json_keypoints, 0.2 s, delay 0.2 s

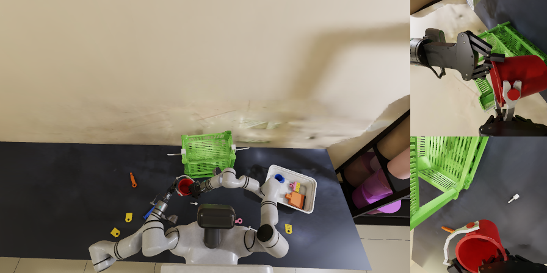R 262 124 227, -2 63 -78, -79 -49 -38, 7. L 316 202 262, 91 -41 -3, 16 43 -89, 8. Camera -126 14 1422, 54 2 -84, 3 -100 -1
{"right": {"points": [263.9, 48.7, 320.7, 272.5, 130.8, 232.5, 251.0, 117.3, 222.1]}, "left": {"points": [206.6, 251.6, 265.5, 318.4, 208.5, 249.6, 313.7, 196.4, 274.9]}}

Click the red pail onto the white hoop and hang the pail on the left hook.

{"right": {"points": [263.9, 48.9, 320.9, 269.7, 129.2, 231.4, 254.0, 119.4, 223.8]}, "left": {"points": [202.6, 245.0, 273.9, 312.9, 196.7, 269.7, 306.3, 184.6, 284.2]}}
